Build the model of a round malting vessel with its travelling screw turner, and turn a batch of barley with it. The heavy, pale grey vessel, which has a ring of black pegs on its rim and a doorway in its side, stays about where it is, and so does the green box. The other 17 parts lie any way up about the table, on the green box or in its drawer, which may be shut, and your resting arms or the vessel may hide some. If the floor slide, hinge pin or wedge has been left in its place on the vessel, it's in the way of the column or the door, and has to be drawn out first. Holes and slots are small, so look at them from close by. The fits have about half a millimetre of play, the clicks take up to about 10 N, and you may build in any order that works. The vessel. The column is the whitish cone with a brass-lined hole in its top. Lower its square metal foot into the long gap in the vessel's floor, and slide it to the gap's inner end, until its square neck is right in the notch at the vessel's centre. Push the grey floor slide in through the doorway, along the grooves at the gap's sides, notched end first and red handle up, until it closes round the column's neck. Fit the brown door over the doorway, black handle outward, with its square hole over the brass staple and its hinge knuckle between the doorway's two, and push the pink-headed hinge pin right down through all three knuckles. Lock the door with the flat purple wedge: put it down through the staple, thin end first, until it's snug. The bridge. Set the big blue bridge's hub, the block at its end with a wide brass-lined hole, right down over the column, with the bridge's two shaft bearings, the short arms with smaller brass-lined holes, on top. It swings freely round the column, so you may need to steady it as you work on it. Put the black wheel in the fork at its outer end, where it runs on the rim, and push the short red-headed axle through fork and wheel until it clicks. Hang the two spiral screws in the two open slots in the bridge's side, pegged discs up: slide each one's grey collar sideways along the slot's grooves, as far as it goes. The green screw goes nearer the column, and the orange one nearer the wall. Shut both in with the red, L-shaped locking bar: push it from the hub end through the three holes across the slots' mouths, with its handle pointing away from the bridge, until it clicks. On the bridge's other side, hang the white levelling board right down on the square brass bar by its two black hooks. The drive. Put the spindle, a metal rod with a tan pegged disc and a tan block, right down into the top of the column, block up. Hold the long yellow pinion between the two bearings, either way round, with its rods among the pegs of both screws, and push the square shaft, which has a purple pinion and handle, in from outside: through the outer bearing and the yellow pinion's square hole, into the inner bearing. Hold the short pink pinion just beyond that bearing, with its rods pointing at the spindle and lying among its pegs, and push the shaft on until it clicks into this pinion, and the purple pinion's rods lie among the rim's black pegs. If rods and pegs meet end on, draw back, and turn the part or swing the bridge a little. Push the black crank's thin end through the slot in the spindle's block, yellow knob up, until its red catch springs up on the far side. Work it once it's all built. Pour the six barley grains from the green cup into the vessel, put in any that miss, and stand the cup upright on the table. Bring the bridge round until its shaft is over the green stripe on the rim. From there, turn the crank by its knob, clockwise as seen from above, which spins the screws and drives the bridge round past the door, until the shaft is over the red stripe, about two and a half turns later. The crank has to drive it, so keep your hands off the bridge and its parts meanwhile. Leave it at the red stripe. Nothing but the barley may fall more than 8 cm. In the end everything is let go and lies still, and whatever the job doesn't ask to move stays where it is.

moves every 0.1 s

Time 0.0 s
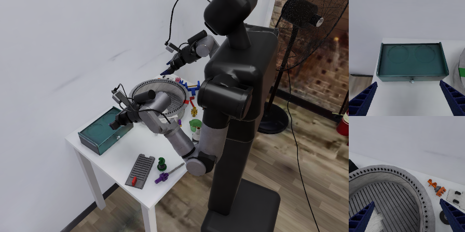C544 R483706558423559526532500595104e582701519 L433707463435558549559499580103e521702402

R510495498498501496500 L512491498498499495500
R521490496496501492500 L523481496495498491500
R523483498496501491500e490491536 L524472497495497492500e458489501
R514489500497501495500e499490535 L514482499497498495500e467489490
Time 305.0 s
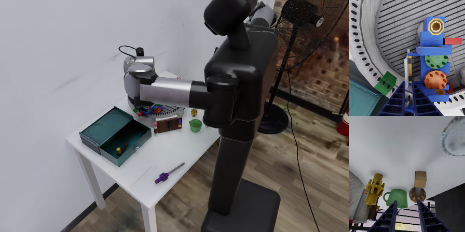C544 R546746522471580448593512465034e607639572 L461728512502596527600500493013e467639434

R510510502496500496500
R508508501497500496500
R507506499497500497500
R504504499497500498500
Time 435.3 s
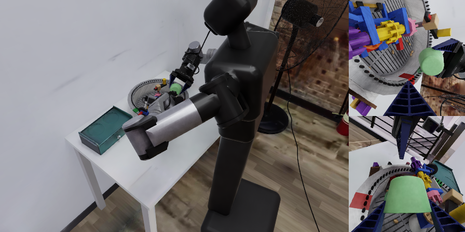C544 R499723530458525413415454528066e582683554 L494721506499558581523421557000e470657390

hold
hold
hold
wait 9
R500500498504497503490 L490498489496500502500
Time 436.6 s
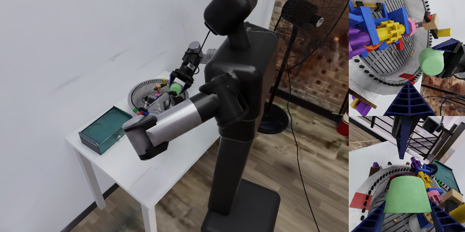C544 R499723530458525413415454528066e582683554 L494721506499558581523421557000e470657390

R500500497509495506490 L481496477493500504500
R501500497510495507490 L477495475493501505500
R503501496510495507490 L480495475493501504500
R503501497510495507490 L478495473492501504500
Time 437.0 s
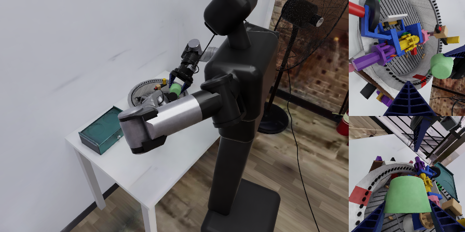C544 R499723529461533414420442514066e584683555 L484719495496567574528430565000e468643385

R502500497510495507490 L479495474492501504500
R502500498510495507490e508495505 L478494475493501505500e504474488
R503500497510495507490e508495505 L478494474493501505500e506476487
R504500496509495506490 L479495475493500504500
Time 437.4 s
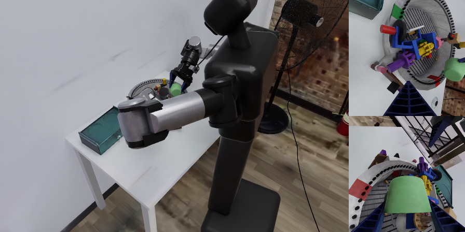C544 R499722528463542417426433500066e587681557 L475718484492575566533439572000e469632381

R504500495512494508490 L489497487496500502500
R503500496514493510490 L497499497
R504498496515492511490
R504498496515493510490
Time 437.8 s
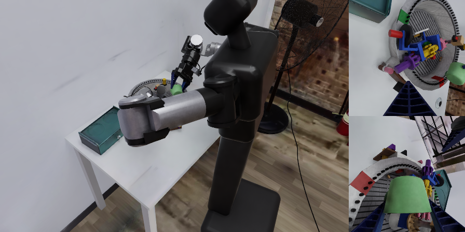C544 R500722526464553423437425478066e591680557 L473717482491576565534441573000e469629380

R504498496515493510490
R504498496515492511490
R503498497515492511490
R503499497514493511490
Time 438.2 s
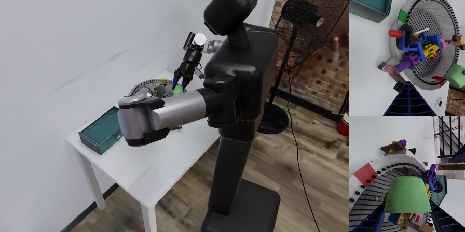C544 R501721525463563432453424455066e595679557 L473717482491576565534441574000e469629380

R504499497514493511490
R505499498515493510490
R504495498515493510490
R503492497515492511490
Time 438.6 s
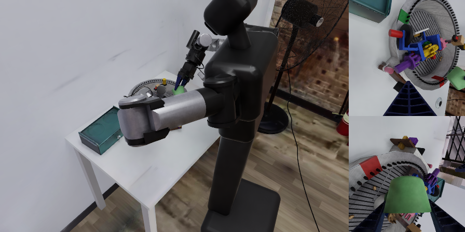C544 R502719524459571443470430435066e600677557 L473717482491576565534441574000e469629380

R502480495509494509490
R501470493503496505490e501497502
R500466494502496505490e496497504
R498478496501498504490
